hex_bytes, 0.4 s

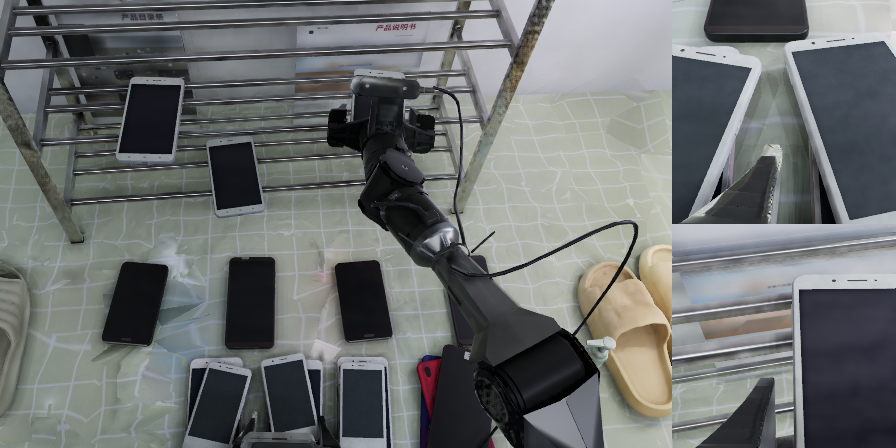R 102 673 614, 4 44 90, 100 -1 -4, 91. L -13 882 233, 0 45 89, 100 2 -1, 88. Camera 903, 5 84 54, 100 -6 0

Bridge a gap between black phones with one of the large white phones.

7F180080E7F77FC7F366C9B47A979F7A580181700E
